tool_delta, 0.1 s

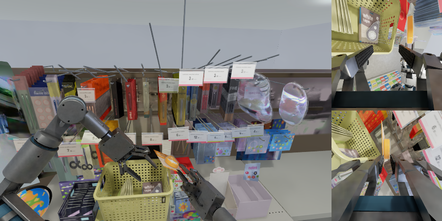R 67 447 522, -37 14 92, 45 -84 31, 18. L -64 436 491, 56 81 17, 77 -58 26, 69. Base. Camera 745, 1 34 94, 100 -2 0

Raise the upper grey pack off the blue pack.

R495505502500499495482 L501492509502499503509 B500500500
